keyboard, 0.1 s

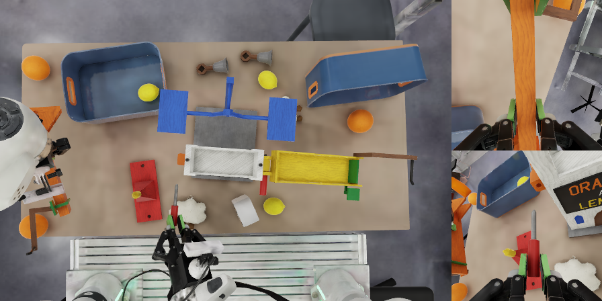R -110 720 -145, -31 61 73, 87 50 -5, 16. L -443 756 10, -33 93 -15, -88 -36 -32, 23. Camera 931, 2 100 3, 100 -2 0

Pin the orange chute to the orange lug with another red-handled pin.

R> d1 w4 x15 L> d8 r11 s1 i1 e6 j3 x22
